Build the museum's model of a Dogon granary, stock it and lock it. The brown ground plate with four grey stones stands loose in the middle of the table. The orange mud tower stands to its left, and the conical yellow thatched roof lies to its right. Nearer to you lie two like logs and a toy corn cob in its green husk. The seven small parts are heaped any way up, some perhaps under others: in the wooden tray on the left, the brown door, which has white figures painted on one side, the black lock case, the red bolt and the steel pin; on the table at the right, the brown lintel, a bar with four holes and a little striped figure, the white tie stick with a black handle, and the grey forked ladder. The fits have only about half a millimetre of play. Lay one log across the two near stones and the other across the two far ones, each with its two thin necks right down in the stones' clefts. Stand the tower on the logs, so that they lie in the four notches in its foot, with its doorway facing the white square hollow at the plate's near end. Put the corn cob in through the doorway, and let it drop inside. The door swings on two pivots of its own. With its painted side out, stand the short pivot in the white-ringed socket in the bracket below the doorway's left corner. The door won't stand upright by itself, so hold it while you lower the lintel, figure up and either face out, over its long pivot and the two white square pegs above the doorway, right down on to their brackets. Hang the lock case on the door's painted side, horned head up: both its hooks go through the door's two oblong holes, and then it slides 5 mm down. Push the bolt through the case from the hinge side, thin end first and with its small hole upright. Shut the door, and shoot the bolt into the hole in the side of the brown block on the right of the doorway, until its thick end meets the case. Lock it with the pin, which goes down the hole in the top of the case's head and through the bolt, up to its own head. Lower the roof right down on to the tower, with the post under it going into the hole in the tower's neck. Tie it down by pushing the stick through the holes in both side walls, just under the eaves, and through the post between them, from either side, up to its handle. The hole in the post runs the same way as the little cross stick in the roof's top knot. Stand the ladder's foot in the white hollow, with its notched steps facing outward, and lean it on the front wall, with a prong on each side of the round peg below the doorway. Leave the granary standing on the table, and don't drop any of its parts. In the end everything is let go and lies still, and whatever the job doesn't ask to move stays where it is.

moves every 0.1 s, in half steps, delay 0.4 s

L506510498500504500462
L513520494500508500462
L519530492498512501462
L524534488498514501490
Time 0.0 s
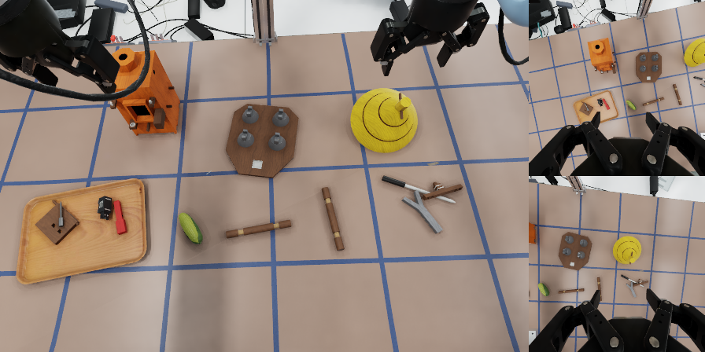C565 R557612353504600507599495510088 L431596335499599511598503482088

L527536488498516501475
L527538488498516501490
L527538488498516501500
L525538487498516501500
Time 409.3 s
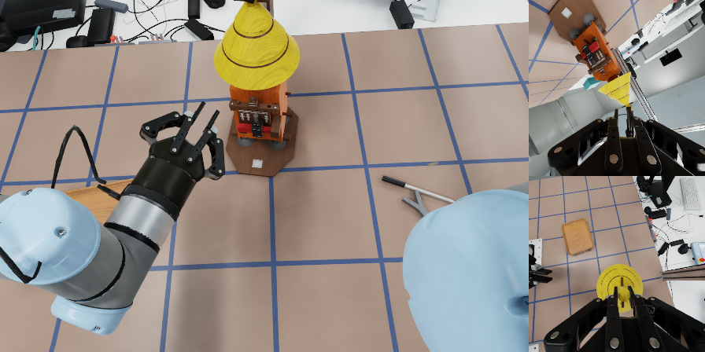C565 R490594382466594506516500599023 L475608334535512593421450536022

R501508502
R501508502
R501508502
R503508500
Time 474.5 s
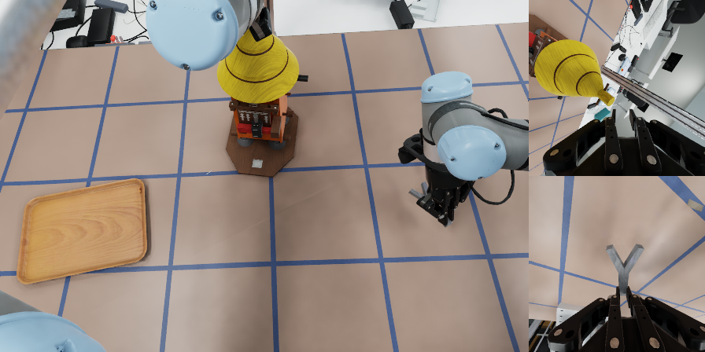C565 R592683309525586456587499549016 L493591383513550586458425550030

R474494501494492518490 L493504454485512492500
R473494502494490518490 L493506451485512492500
R478494502494492515490 L494504461489510493500
R478494502496492514490 L494506461488508492500
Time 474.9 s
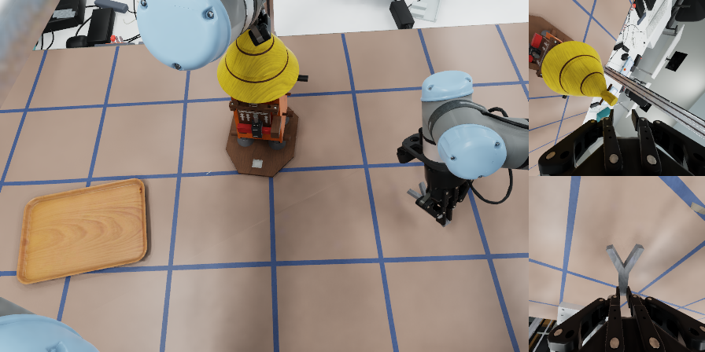C565 R590683310523587455587502550016 L493592381516552584457427554041

R478494502496494514490 L494508461488508492500
R476494502496492517490 L494510458487510490500
R474494501494492518490 L494512455485510492500
R473492502494492518490 L494514453484510490500
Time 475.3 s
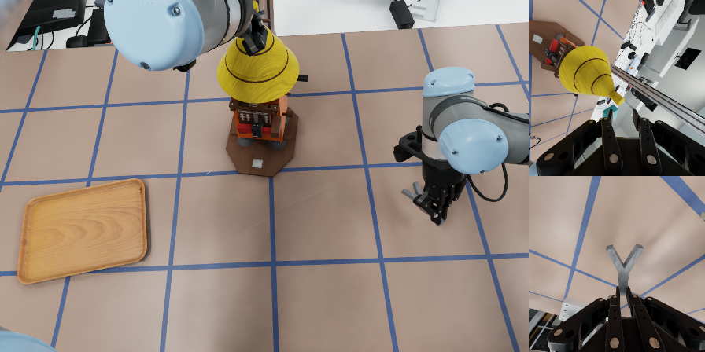C565 R587682310519587454585509552016 L493593375522557579458432560042

R473492502494492518490 L494514453484510490500
R477494501494492515490 L495512460487508490500
R477494501494492515490 L495514460487508490500
R477496501496492517490 L494516461488508489500
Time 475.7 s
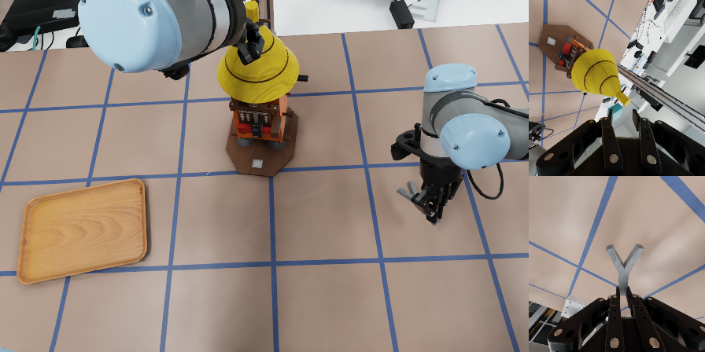C565 R585681310514587453582516555016 L492594371527560575458437565042

R474494501496492517490 L495518460488508489500
R474494501496492517490 L495520457487508487500
R473494502497492518490 L495522457485508489500
R472494500497492518490 L494522455485508489500
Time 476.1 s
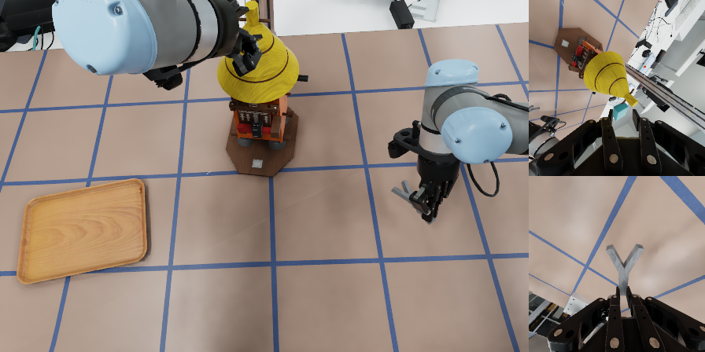C565 R582680310510587452579522557016 L492597365532564570458443571042

R474494501497492515490 L495520460487506490500
R474494501497492515490 L496520461487506487500
R474494501497492515490 L496522461487506487500
R474492501496492517490 L496524461487506487500
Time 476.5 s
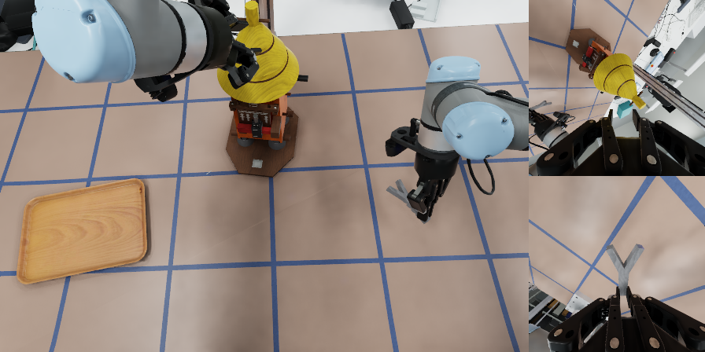C565 R578679311506587451576528559016 L491599361538566565458449575042

R473492502497492518490 L495526460487506487500
R472492500497492518490 L495526460486506486500
R472492500497492518490 L495528460486506486500
R474494501496492517490 L496526461487506487500
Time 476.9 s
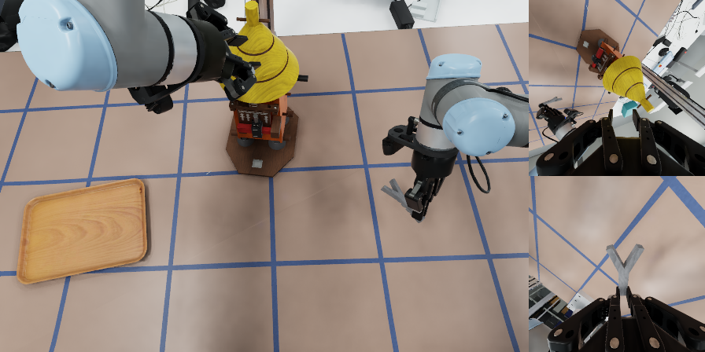C565 R575678311501587450572534561016 L491602356542568560458455579042

R474494501496492517490 L495526463488504486500
R473494499498492517490 L495526463488504486500
R472492500498492517490 L495528463488504486500
R472492500498492517490 L495528463487504485500
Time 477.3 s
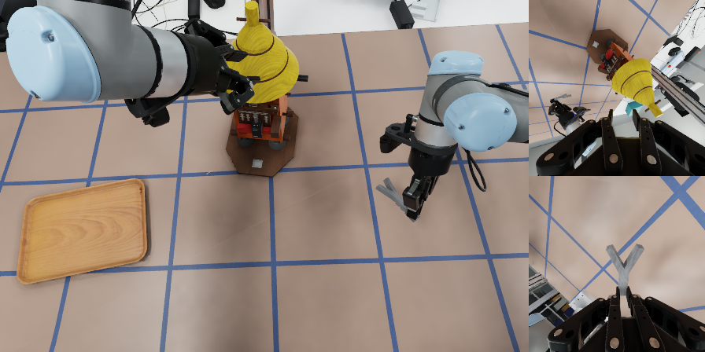C565 R572677311497586450567539563016 L491606351548568555458462583042

R470492502498492517490 L496530461487504485500
R470490502498492517490 L496530461487504485500
R472492500498492517490 L496530464488504486500
R472492500498492517490 L496530464488502486500
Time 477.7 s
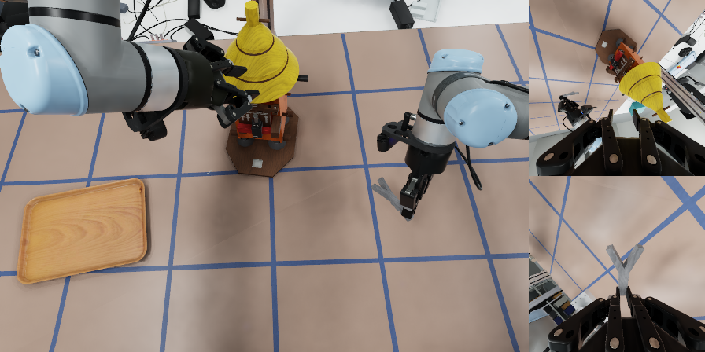C565 R569676311492585449562544565016 L490609347553568550458469585042

R472492500498492517490 L496530464488502486500
R472492500498494517490 L496530464488502486500
R472492500498494517490 L496530464489502483500
R472492500498494517490 L496532464489502483500
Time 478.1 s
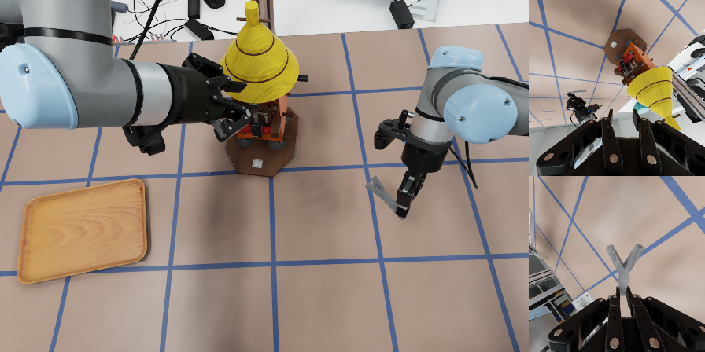C565 R565675312488585448557549566016 L490613342558568546458477588042

R472492500500492518490 L496532464489502483500
R472492500500492518490 L496532464489502483500
R477494501499494514490 L495524473493500488500
R477494501499494514490 L495524473493500488500
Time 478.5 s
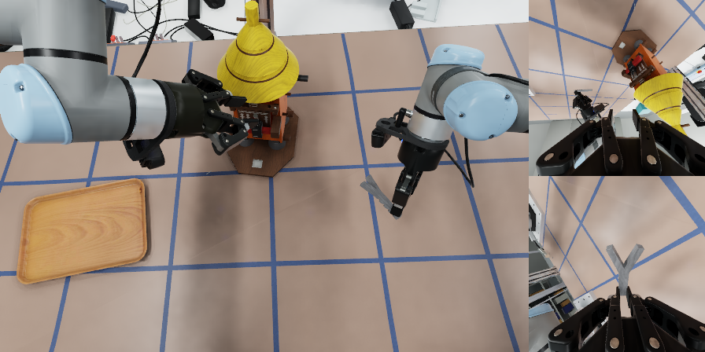C565 R562674312484583447551553568016 L490617338562566542458484589042

R477492501499494514490 L494524471493500488500
R477492501500494516490 L494526468491500486500
R474492501500494516490 L495528465490500485500
R473492502500494516490 L496530464490500485500
